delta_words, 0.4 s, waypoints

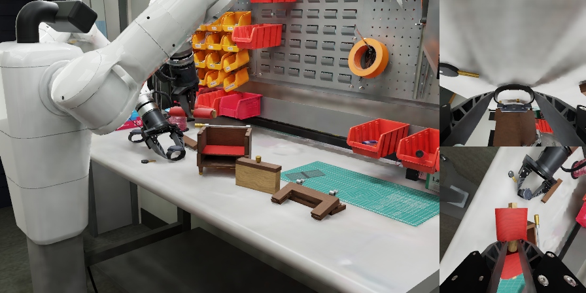R -77 278 1316, 12 94 31, 32 -33 89, 16. L -147 448 1473, 53 71 -45, 64 1 77, 70. Camera 471, 0 28 96, 100 0 0

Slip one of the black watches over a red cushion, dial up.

R right 0 close 16 L up 7 tipaway 0 close 41
